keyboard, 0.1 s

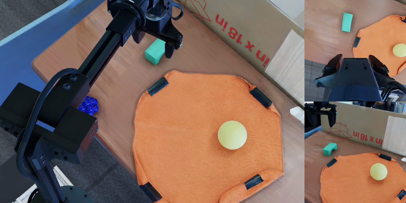R 5 664 402, 1 100 0, 87 -1 -49, 56. Camera 835, 0 92 40, 100 0 0

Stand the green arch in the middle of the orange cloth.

> d1 f16 w6 q1
